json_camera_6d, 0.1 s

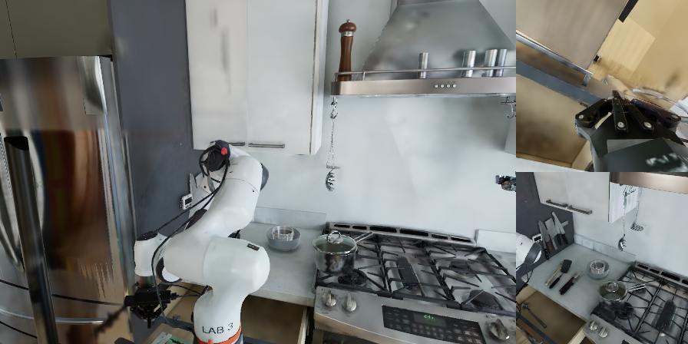R -395 554 1021, -5 98 19, -98 -1 -19, 1. Camera 713, 0 -97 -23
{"arm": {"position": [-0.395, 0.554, 1.021], "rotation": [0.188, 0.195, -0.963, -0.981, -0.010, -0.193], "gripper": 0.001}}

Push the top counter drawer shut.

{"arm": {"position": [-0.386, 0.554, 1.045], "rotation": [0.186, 0.246, -0.951, -0.982, 0.038, -0.183], "gripper": 0.000}}
